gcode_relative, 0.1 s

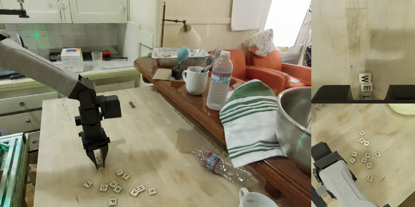R 336 -107 13, 2 -7 -100, 100 -1 2, 15. Camera 282 -590 482, 40 79 -46, 90 -44 4

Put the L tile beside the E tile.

G91 G1 X2.5 Y-0.1 Z0.3 A-0.1 B-0.5 C0.0 S29.2
